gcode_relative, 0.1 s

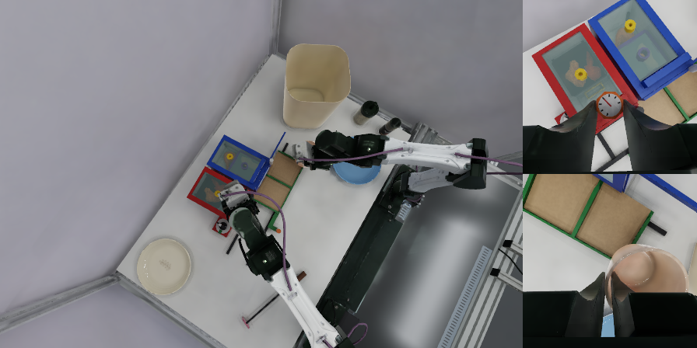R 370 -154 145, 52 35 -78, 57 -82 1, 5. L 506 84 217, 74 -39 -55, -47 -88 0, 30. Camera 405 95 986, 10 -15 -98, -84 -54 0

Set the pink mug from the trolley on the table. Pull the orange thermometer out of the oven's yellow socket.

T1 G91 G1 X-1.8 Y-13.7 Z-3.9 A-0.1 B-0.1 C0.2 S0.0
T2 G91 G1 X-11.0 Y-2.2 Z-4.0 A1.4 B2.0 C0.7 S0.0
